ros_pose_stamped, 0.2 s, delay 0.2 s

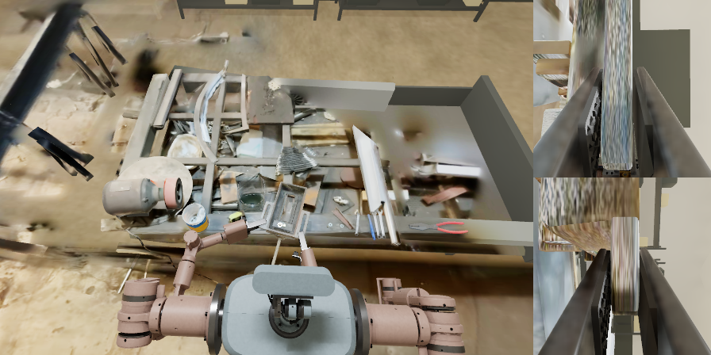R 397 -83 70, 98 21 1, -1 0 100, 12. L 456 91 70, 40 -92 -3, 0 -4 100, 14. Camera -89 38 1318, 54 3 -84, 4 -100 -1
right_pose: {position: {x: 0.3973, y: -0.0835, z: 0.0703}, orientation: {x: 0.443, y: 0.547, z: 0.552, w: 0.447}}
right_gripper: {position: 0.0121}
left_pose: {position: {x: 0.4555, y: 0.0912, z: 0.0702}, orientation: {x: 0.705, y: 0.142, z: 0.147, w: 0.679}}
left_gripper: {position: 0.0135}

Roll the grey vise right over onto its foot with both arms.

right_pose: {position: {x: 0.4001, y: -0.0801, z: 0.0768}, orientation: {x: 0.434, y: 0.570, z: 0.540, w: 0.441}}
right_gripper: {position: 0.0000}
left_pose: {position: {x: 0.4530, y: 0.0969, z: 0.0690}, orientation: {x: 0.686, y: 0.162, z: 0.142, w: 0.695}}
left_gripper: {position: 0.0072}
